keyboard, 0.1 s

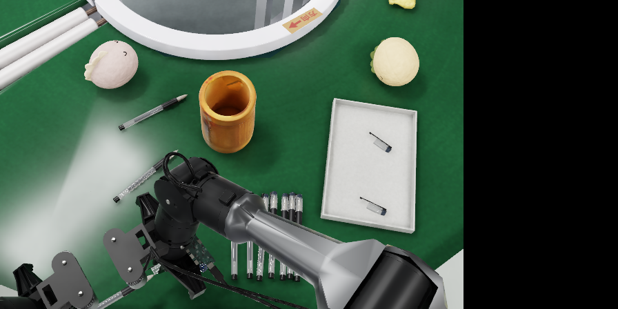R -89 785 217, -23 96 -15, 53 -1 -85, 12. L -207 782 137, 30 94 20, -55 0 83, 5. Camera 850, 2 89 45, 100 -2 0

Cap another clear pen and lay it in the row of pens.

R> x12 L> a1 x5
